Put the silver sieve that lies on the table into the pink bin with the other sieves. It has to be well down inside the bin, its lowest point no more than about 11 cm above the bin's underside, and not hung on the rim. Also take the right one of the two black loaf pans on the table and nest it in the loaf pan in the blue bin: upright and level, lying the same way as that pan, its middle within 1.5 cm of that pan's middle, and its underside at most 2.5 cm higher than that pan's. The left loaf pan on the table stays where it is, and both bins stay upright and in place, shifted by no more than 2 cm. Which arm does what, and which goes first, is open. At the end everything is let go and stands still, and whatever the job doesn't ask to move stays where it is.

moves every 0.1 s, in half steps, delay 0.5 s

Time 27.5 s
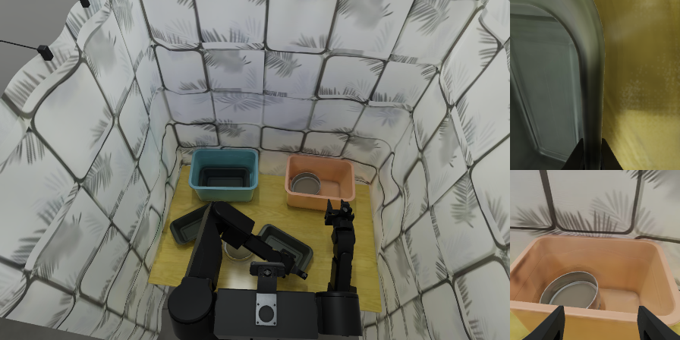C557 R583780394501519598600500499050e590821287 L532841350501594534450530419009e471760371

L493438509e504412509
L496464506504506500492
L501488493
L503498488
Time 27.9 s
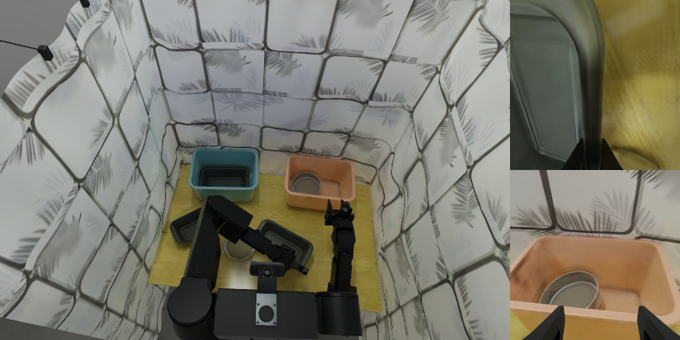C557 R583780394501519598600500499050e590821287 L531828351499594534450529418009e469752373

L503498488
L503498488
L503498488
L504498489
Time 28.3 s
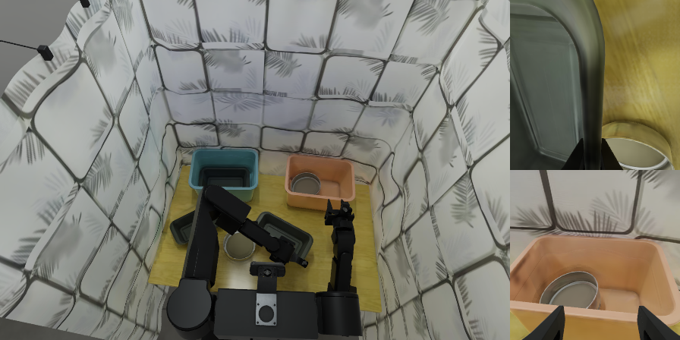C557 R583780394501519598600500499050e590821287 L529818355500594535451531418009e467740375

L504498494
L503498497
L503498497
hold
hold
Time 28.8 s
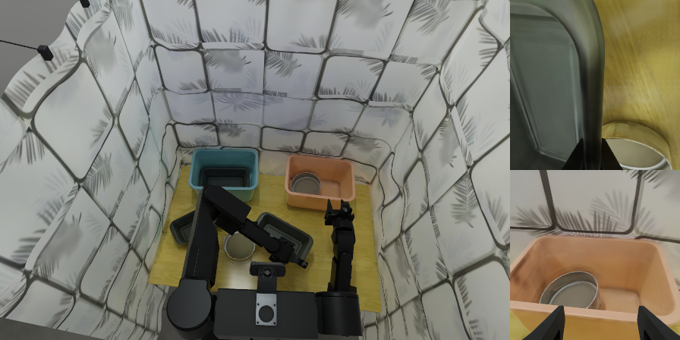C557 R583780394501519598600500499050e590821287 L529818354501594534451530418009e467739375

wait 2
L493482518500496500492
L482466538500492500492
L468442572506486498492e454414500
L450428597505476496492e433396496
L438422614509474501492
L439430607504474500492
L452442597503476497492
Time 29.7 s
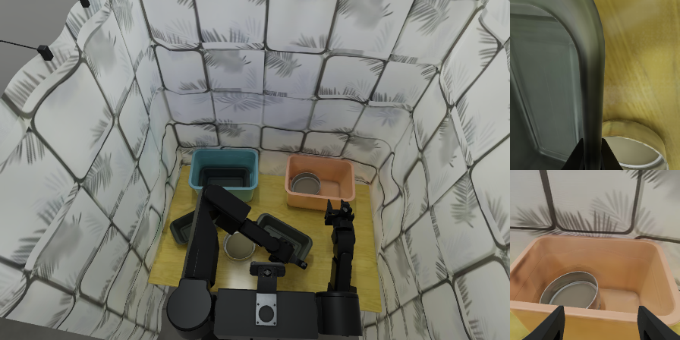C557 R583780394501519598600500499050e590821287 L528817353499595533449528418009e466737375

L458448594507478495492e446440482
L456458586505478496492e455444482
L462470564506484499492
L457480566504482498492
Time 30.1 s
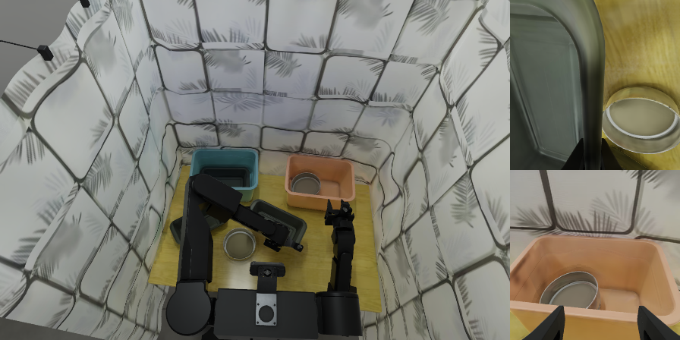C557 R583780394501519598600500499050e590821287 L521804366496594533456528415009e458720374

L451484573500482500492
L444474592504476498492
L455478574506478498492
L456486569504480498492
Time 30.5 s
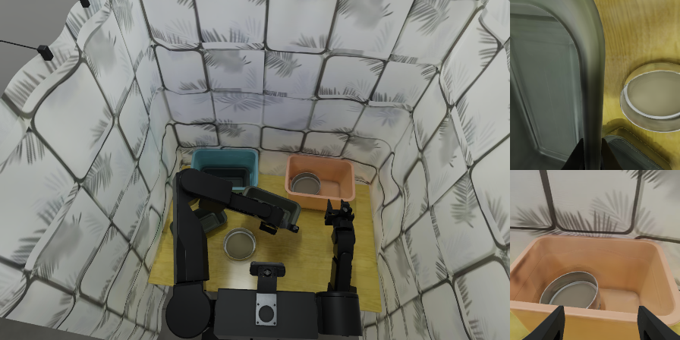C557 R583780394501519598600500499050e590821287 L517795378495594534464530412009e451710371

L453492572501484497492
L442490592503478497492
L446490573506478498492
L449492570506480498492
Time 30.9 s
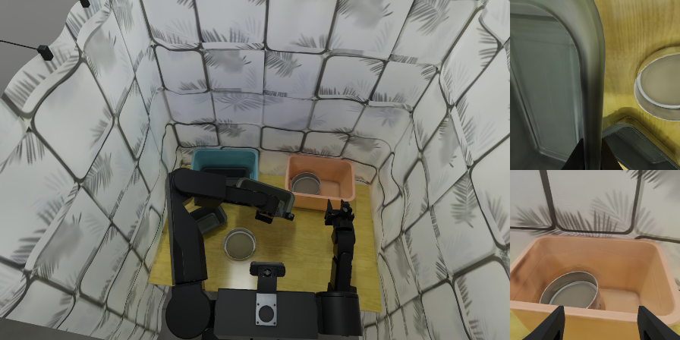C557 R583780394501519598600500499050e590821287 L511792388492594533469529410009e447708370

L446494573502484499492
L436492590504478498492
L445494574506478498492e465520500
L444496568504480498492e466526502
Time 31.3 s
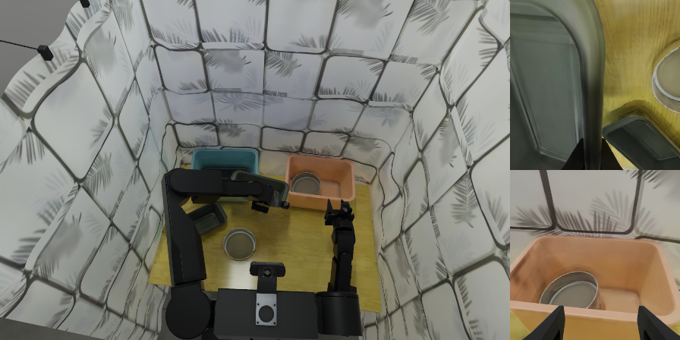C557 R583780394501519598600500499050e590821287 L507792398491594532475529408009e444708370

L445504569501482497492
L435504587502478499492
L444498568504482500492
L442506562504482500492
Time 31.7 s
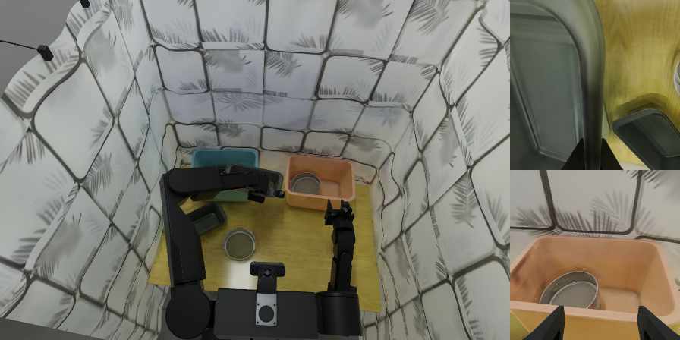C557 R583780394501519598600500499050e590821287 L502791409489594532480530407009e443708370

L436516560500484500492
L422520572500480500492e483538505
L439512555503484501492e482530503
L441520540499484498492
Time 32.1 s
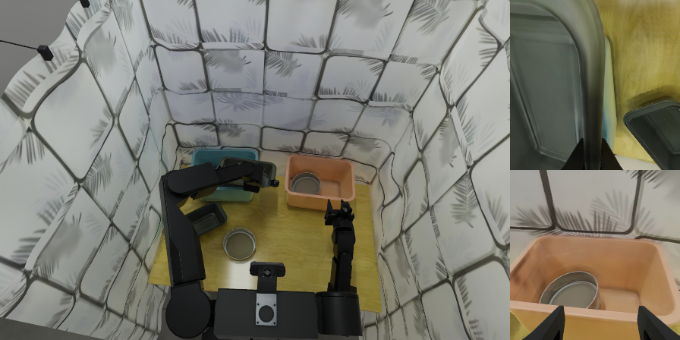C557 R583780394501519598600500499050e590821287 L496790419487594532487530405009e442711370

L426528540496486500492
L407536553496480502492
L425528539499484503492
L439540530496488502492
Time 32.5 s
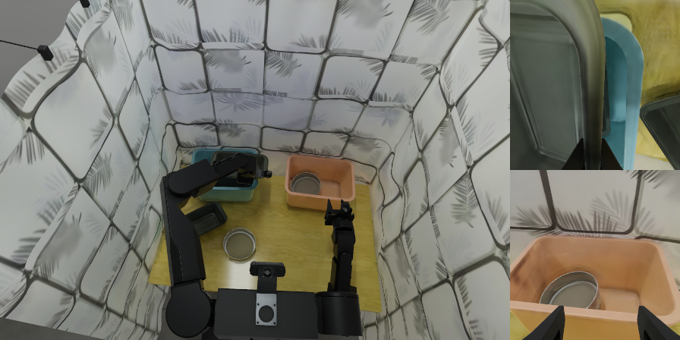C557 R583780394501519598600500499050e590821287 L489792429485594531492530405009e442714371

L448560527492492501492
L444572533493488503492
L470550522495492504492e519548509
L494536516497496503492e523540508
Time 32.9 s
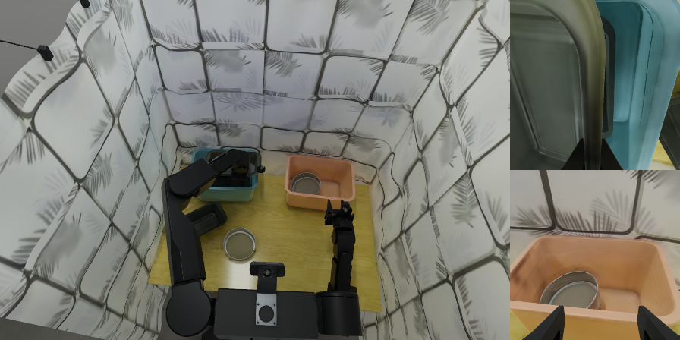C557 R583780394501519598600500499050e590821287 L481796435484595527497527404009e442719372

L506534513497498497492
L499536513
L495536509497498503492
L494530507
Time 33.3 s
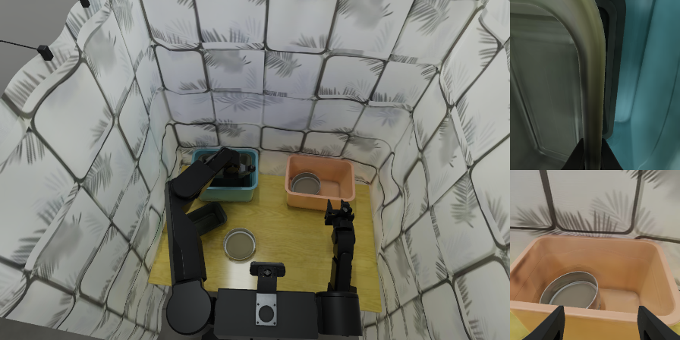C557 R583780394501519598600500499050e590821287 L472806439483596521501521402009e443725373

L495524509499498503492
L493522505
L492524506497498503492
L493524503
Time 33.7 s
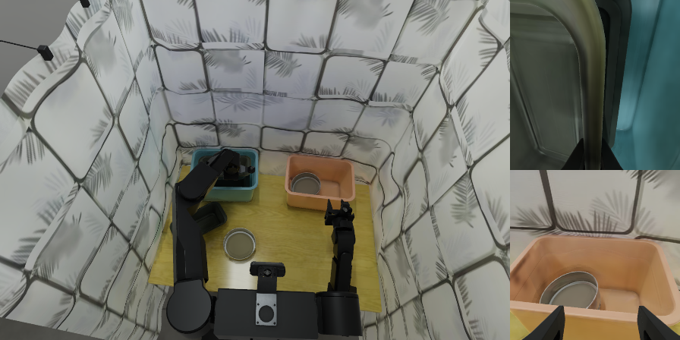C557 R583780394501519598600500499050e590821287 L472812440484597518502519402009e447731374

L496524506
L494516502
L494512501
L496508500
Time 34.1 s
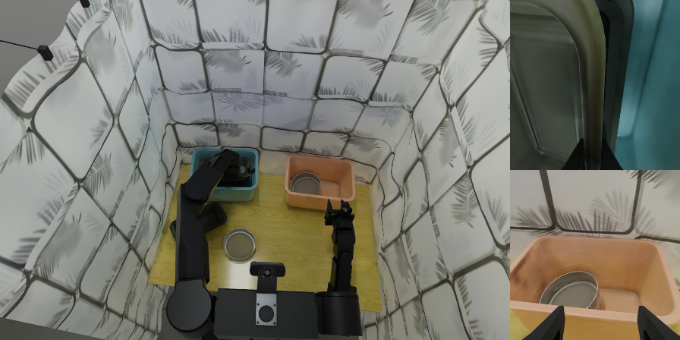C557 R583780394501519598600500499050e590821287 L472815441485597516502517401009e451733375

L496508500
L497508499
L496508500
L499508498
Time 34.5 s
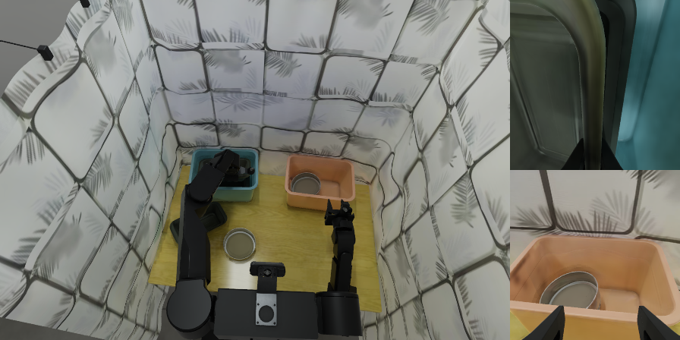C557 R583780394501519598600500499050e590821287 L472818442484598516502516401009e454735375

L500506500
hold
hold
hold
hold
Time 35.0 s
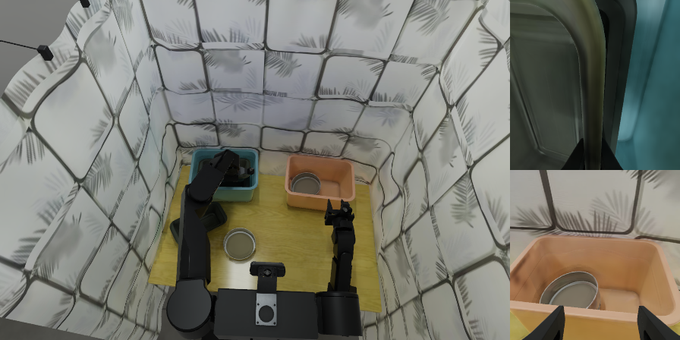C557 R583780394501519598600500499050e590821287 L471818442484597516502516401009e454736375

L498506501
L499512498
L499512498
L501514497498500501492
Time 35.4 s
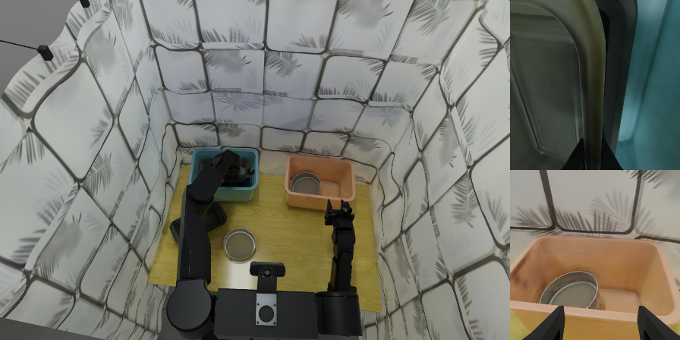C557 R583780394501519598600500499050e590821287 L471819442483597516502516401009e454736375

L502512499
L502510499
L500512500
L498514501
L500512500
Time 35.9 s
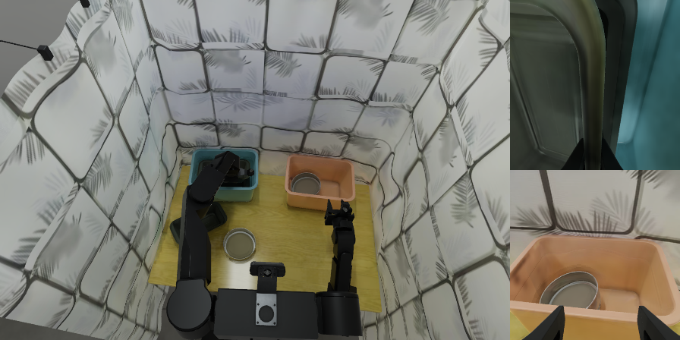C557 R583780394501519598600500499050e590821287 L471821442483597515502516401009e455737375

L502512499
L500512500
L500510500
L499512498
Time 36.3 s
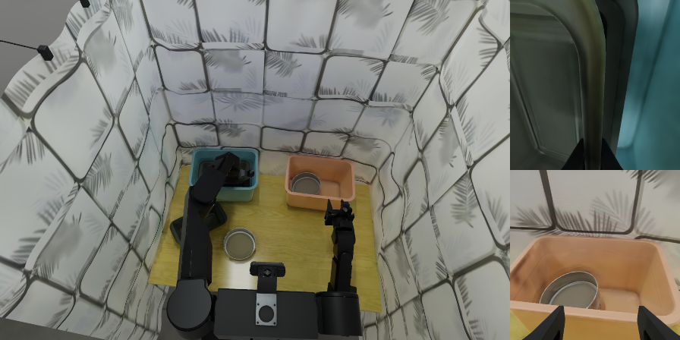C557 R583780394501519598600500499050e590821287 L471823442483597515502516401009e457739375

L500512500
L502512499
L502512499
L500514500
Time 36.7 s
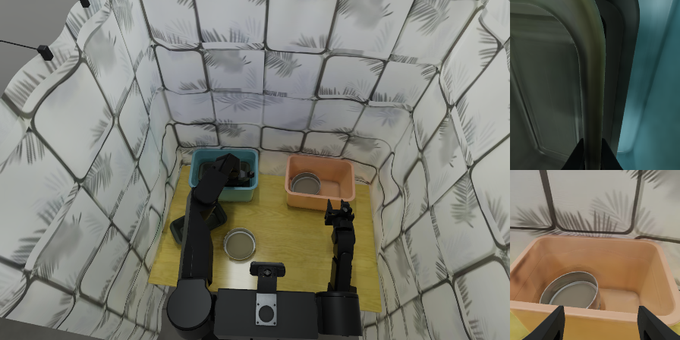C557 R583780394501519598600500499050e590821287 L471825442483597515502516401009e458741375

L498512501
L499508498
hold
hold
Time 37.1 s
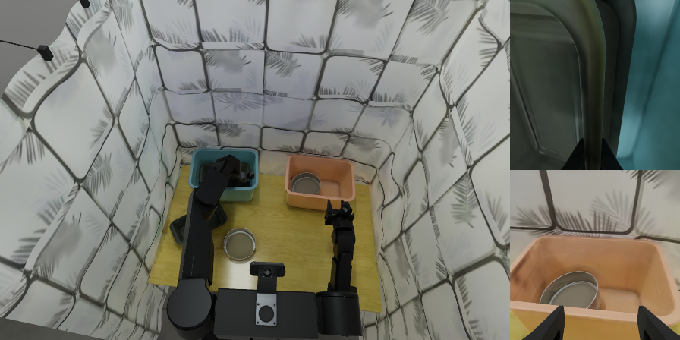C557 R583780394501519598600500499050e590821287 L471828442483597515502516401009e459742375

hold
hold
L500500500497500499535e511502500
L500498500497500499535e511502500
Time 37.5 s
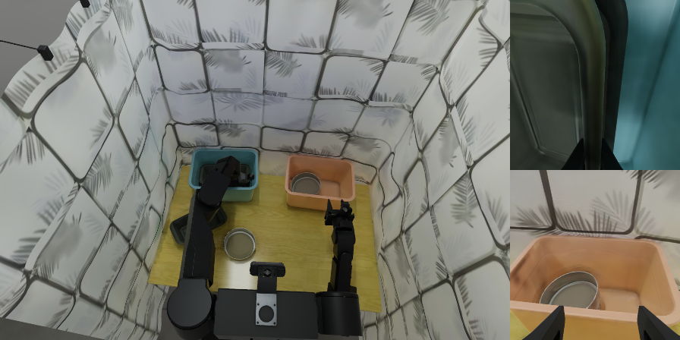C557 R583780394501519598600500499050e590821287 L471829442483597515502515401009e461744375

L502500504502498499527
L506502498499500498508
L499502494
L496500500
L496500500
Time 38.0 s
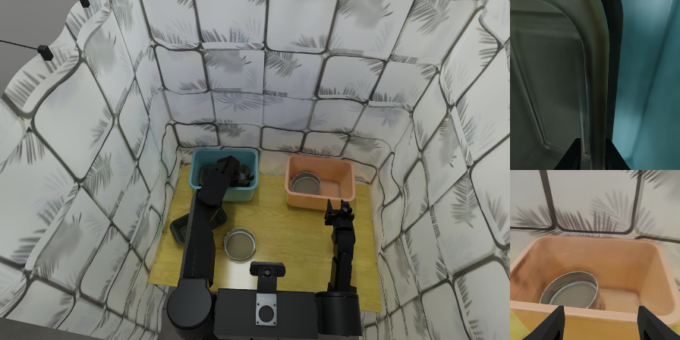C557 R583780394501519598600500499050e590821287 L470829442482597514501515401026e461744375

hold
hold
L496500500
L496500500
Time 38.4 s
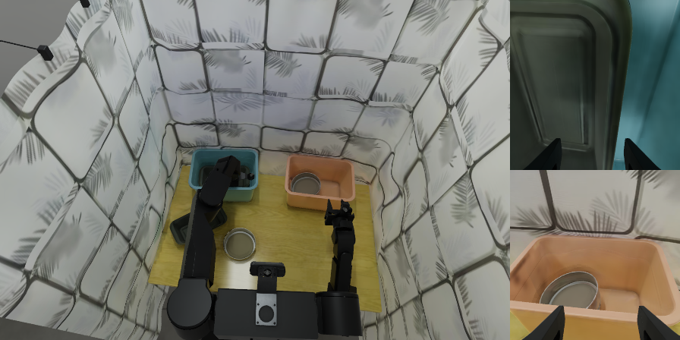C557 R583780394501519598600500499050e590821287 L471829442482597515502515401042e462744375

L494502501
L494500501
L494502501
hold
R472514497494492496500 L498492501
R447528492489484494500 L497486503
R430536489487480495500 L501476506
R426540486486478493500 L499470509
R423546483484478494500 L501464513
R445538484488484497500 L498468512
R444536485489484496500 L496468511
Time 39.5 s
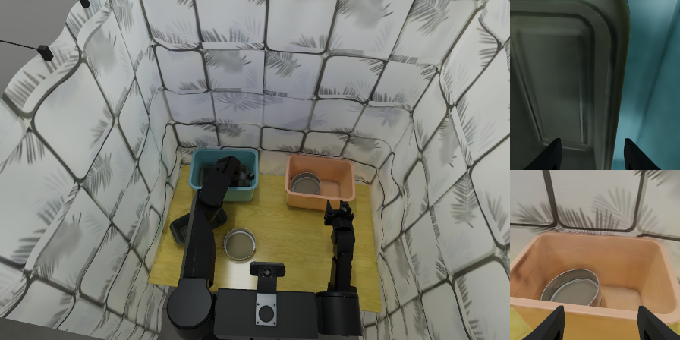C557 R581781394499521598600499501050e590821287 L471829442481597514502515401042e462744375

R435542485487480495500 L496464511
R422550481482478494500 L493456514
R448540485486486497500 L491462515
R444538487488484498500 L493458514
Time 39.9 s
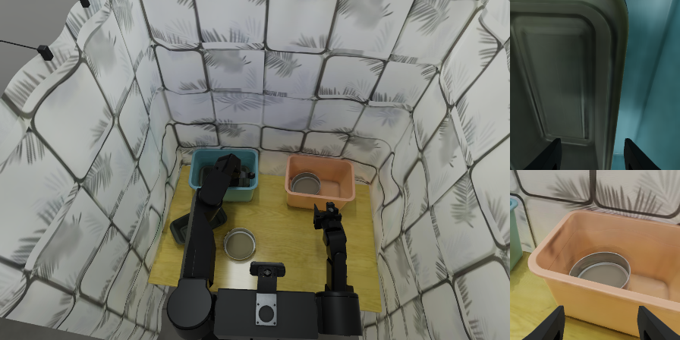C557 R569787393487529595599495515050e590821287 L472826442481597514502515401042e462742375

R433546485485480496500 L494452511
R421554484481478495500 L494442516e470470500
R443540490487486499500 L491452515506498498500e470476500
R441536490488484498500 L503458507509496492500
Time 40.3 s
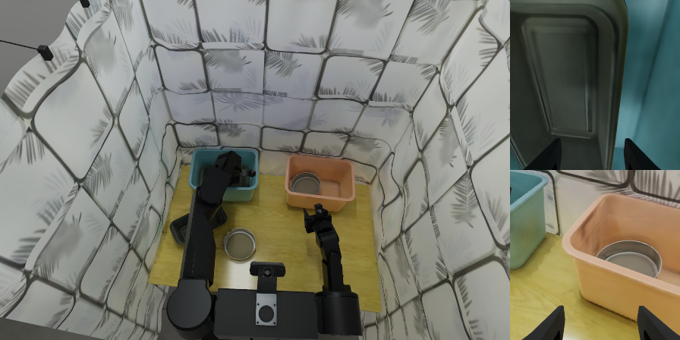C557 R559792391478536590596492527050e590821288 L473822442482597514501514401042e462740375

R434544487485480496500 L486450504513500505500
R422546490483478496500 L501442497512502497500
R442528497488486498500 L506456498509502496500
R442526497490484498500 L512458497509504496500
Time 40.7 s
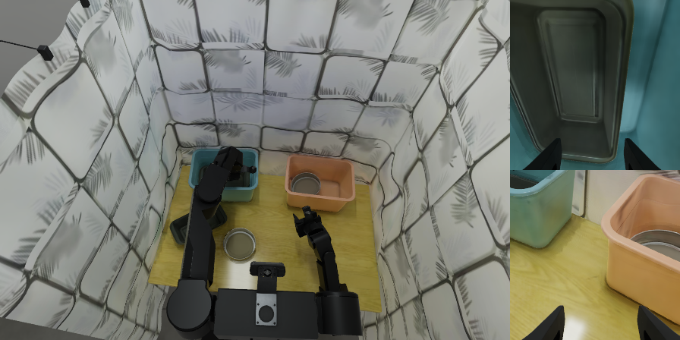C557 R548798388469545584592491538050e589821289 L474815444482597514501515401042e460736375

R433534490488480497500 L509454496513502499500
R422540490485478496500 L508442499514500498500
R440528493488484498500 L504454498509500496500
R440526493488484498500 L496474500
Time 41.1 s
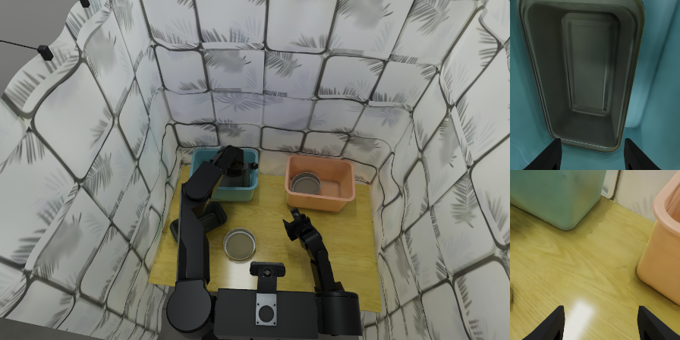C557 R537806386462553576587492549050e587822291 L475808444481596522502523403042e451731375

R433534490486480497500 L486488502
R421538488486478497500 L480490504
R440528493490486498500 L480490504
R451524493490488498500 L480490504
